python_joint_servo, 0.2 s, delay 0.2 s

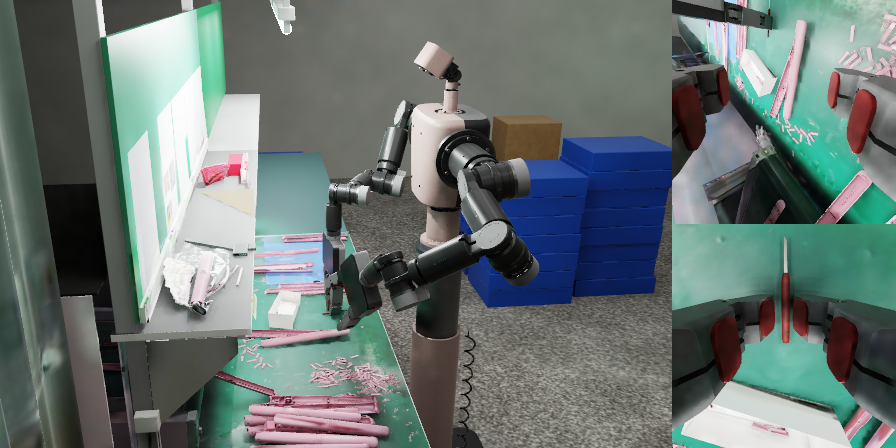R joints -68 120 -154 59 7 -95 59, 333 -94 8, 0 0 -100, -12 99 0, 25. L joints -80 -14 121 -105 52 -39 5, 356 239 201, 20 -75 -64, -16 62 -77, 106. Camera 533 1834 1027, -10 -93 -34, -99 11 0
right.servo_j([-1.189, 2.092, -2.682, 1.026, 0.123, -1.650, 1.035])
right.gripper.move(0.025)
left.servo_j([-1.401, -0.246, 2.113, -1.827, 0.908, -0.684, 0.086])
left.gripper.move(0.106)

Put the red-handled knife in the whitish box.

right.servo_j([-1.190, 2.092, -2.683, 1.018, 0.122, -1.641, 1.034])
right.gripper.move(0.024)
